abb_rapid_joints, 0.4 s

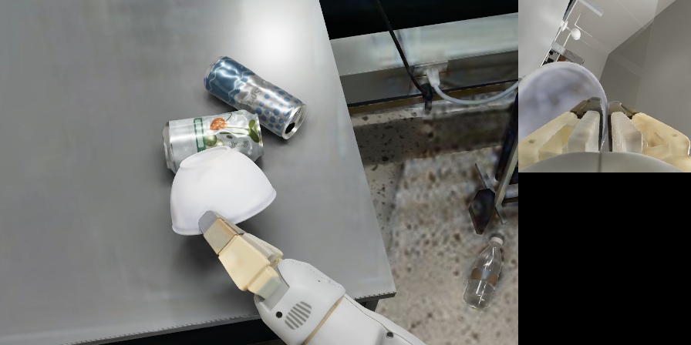R joints -56 60 106 97 -13 -4 -170, 572 22 108, 69 70 20, -50 26 83, 6. Camera 171 22 938, 48 -6 -87, -13 -99 0
MoveAbsJ [-56.4,60.2,105.8,97.3,-12.9,-4.2,-170.2], vmax, fine, tool0;
g_MoveTo 6.3;

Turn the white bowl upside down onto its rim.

MoveAbsJ [-56.8,64.2,106.3,97.9,-15.2,-4.0,-171.3], vmax, fine, tool0;
g_MoveTo 0.0;
